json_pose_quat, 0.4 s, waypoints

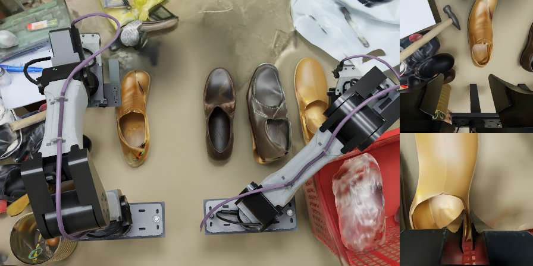R 266 -405 51, 46 10 -88, 4 -100 -9, 8. L 272 191 252, 33 0 -94, -1 -100 0, 87. Camera -80 -31 1245, 26 -1 -97, -5 -100 0
{"right": {"position": [0.266, -0.405, 0.051], "rotation": [0.049, -0.970, -0.009, -0.238], "gripper": 0.008}, "left": {"position": [0.272, 0.191, 0.252], "rotation": [0.001, 0.985, -0.006, 0.170], "gripper": 0.087}}

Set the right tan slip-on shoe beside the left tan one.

{"right": {"position": [0.266, -0.377, 0.165], "rotation": [0.052, -0.965, -0.028, -0.254], "gripper": 0.000}}
